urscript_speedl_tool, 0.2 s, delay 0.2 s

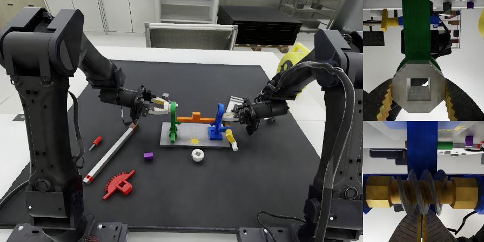R 168 425 516, -96 28 1, -1 0 -100, 0. L -48 389 519, 97 24 0, 1 -2 100, 38. Camera 522, 2 65 76, 100 -4 0

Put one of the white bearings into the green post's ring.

speedl(in_tool([0.000, 0.000, 0.000, 0.00, 0.00, 0.00]), a=5) # right
rq_move(255) # right
speedl(in_tool([-0.004, 0.001, 0.017, 0.00, 0.00, 0.00]), a=5) # left
rq_move(255) # left
